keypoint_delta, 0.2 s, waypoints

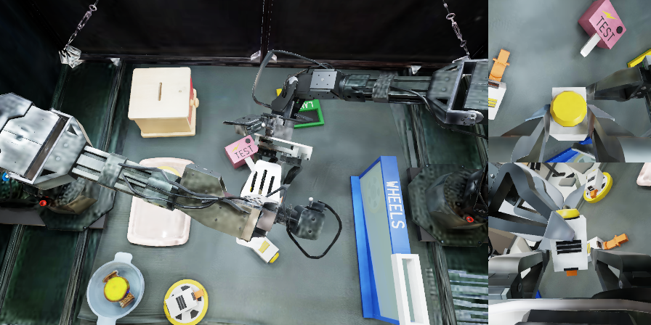R 51 626 182, -26 42 -87, -49 72 50, 47. L 28 612 167, 15 91 39, 25 -42 87, 30. Camera 784, -1 93 36, 100 1 0

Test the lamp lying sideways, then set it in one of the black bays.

R500500500478533523523468477 L500500500492513474507488526
